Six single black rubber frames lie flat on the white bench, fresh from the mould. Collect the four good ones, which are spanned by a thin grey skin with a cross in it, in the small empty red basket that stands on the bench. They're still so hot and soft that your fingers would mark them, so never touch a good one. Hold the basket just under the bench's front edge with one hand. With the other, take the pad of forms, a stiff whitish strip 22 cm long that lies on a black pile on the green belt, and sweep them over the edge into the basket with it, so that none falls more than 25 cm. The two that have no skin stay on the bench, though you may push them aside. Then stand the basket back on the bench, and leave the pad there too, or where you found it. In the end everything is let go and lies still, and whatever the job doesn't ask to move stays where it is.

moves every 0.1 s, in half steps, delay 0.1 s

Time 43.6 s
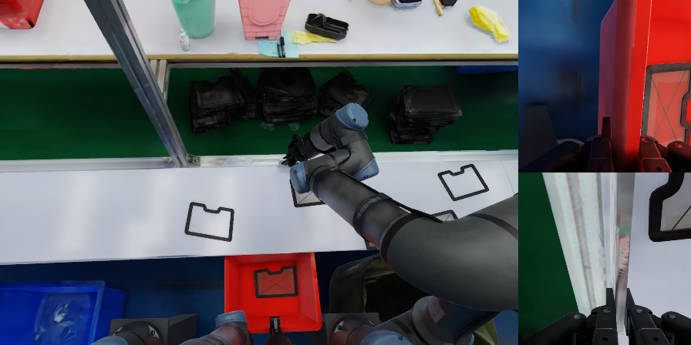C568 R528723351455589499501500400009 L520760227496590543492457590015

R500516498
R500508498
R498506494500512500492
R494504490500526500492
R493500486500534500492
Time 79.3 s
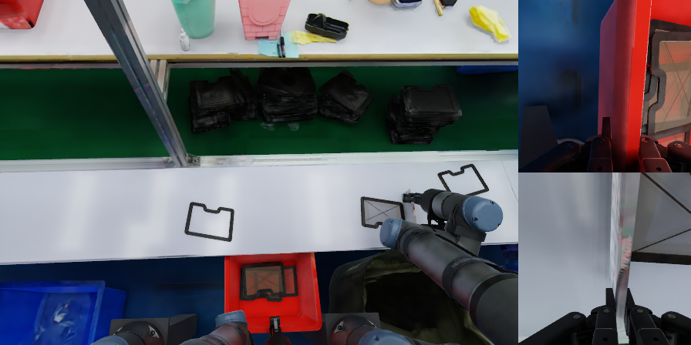C568 R633726325502590543400500505009 L520760227496590543492457590015

R466498502
R466500502
R474498501
R474498501
R472498501
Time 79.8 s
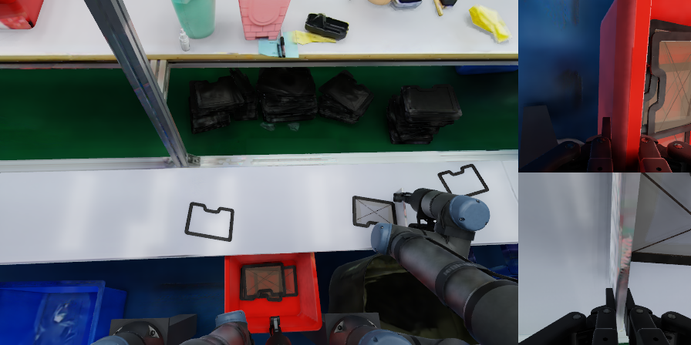C568 R627726325502590543400500505009 L520760227496590543492457590015

R466498502
R468498501502498500492
R468498501
R468500501
R468498503
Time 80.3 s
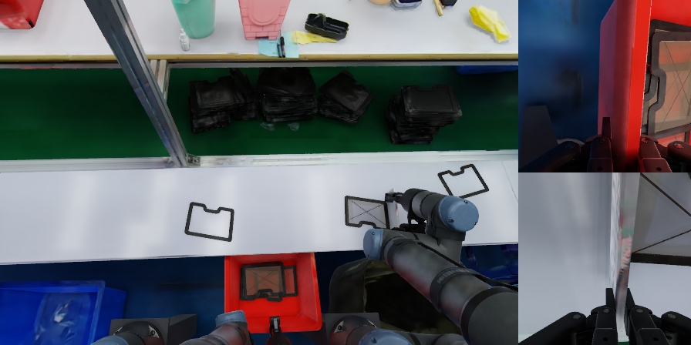C568 R620726325502590543400500504009 L520760227496590543492457590015

R474498501
R474498501
R470500501
R466498500
R466498500502498500492
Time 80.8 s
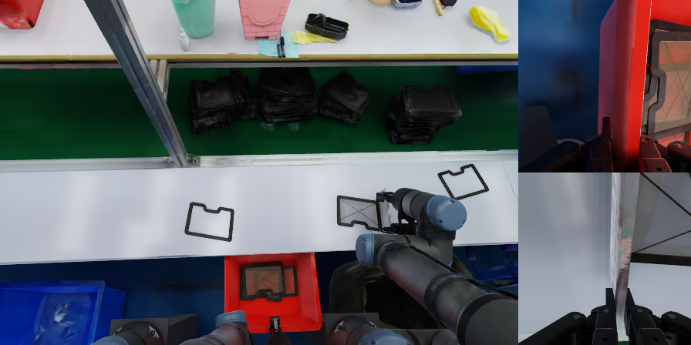C568 R612726325502590543400500504009 L520760227496590543492457590015

R468498501
R468500501
R470498501
R474498501
R476498501500498500492
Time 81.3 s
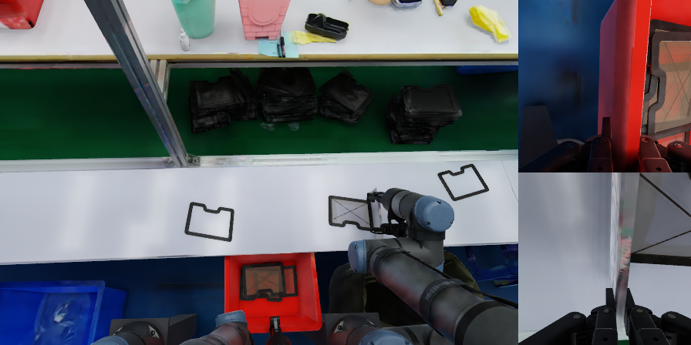C568 R605726325501590544400500503009 L520760227496590543492457590015

R476500499
R476500499
R480500499
R482500499
R484500499
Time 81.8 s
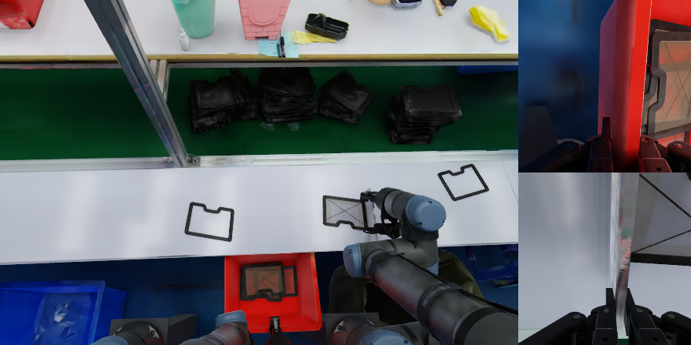C568 R600726325501590544400500502009 L520760227496590543492457590015

R484500499500498500492
R486500499
R488500499
R488500499
R490500500
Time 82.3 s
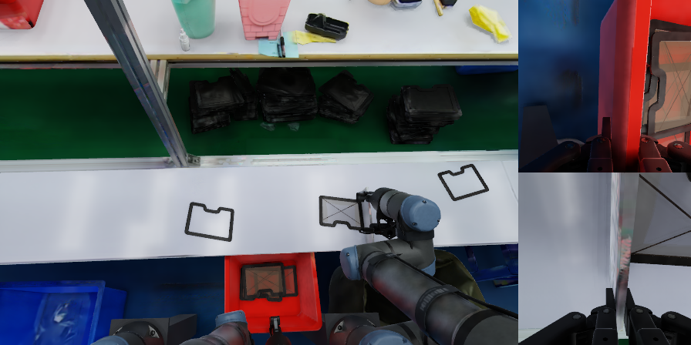C568 R597726325501590544400500501009 L520760227496590543492457590015

R490500500
R492498500
R494498500
R494498500
R494500500
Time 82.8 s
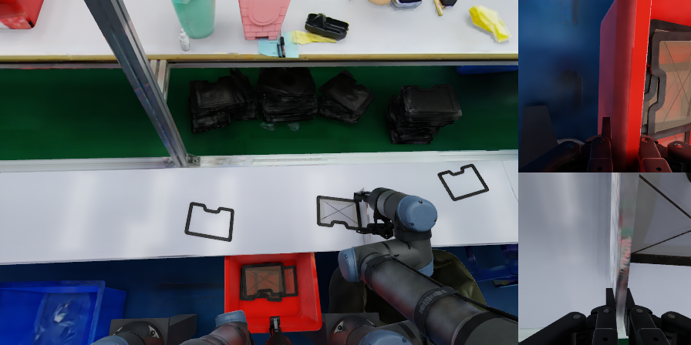C568 R595726325500590544400500501009 L520760227496590543492457590015

R494500500
R494500498
R494500498
R494500498
R496500500
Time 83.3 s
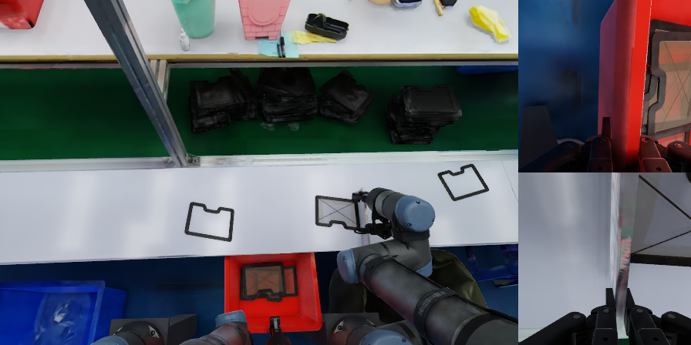C568 R594726325501590544400500501009 L520760227496590543492457590015

R494500500500498500492
R494500500
R494500500
R496500500
hold
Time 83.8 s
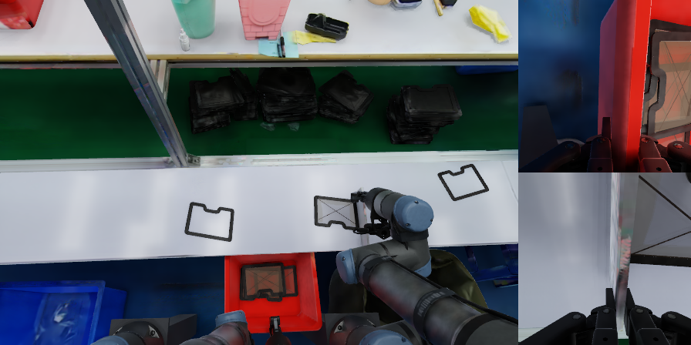C568 R593726325500590544400500501009 L520760227496590543492457590015

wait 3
R497500512500496500492
R495500522502494500492
R489500532502490500492
R487500529502492500492
R485498531500490500492
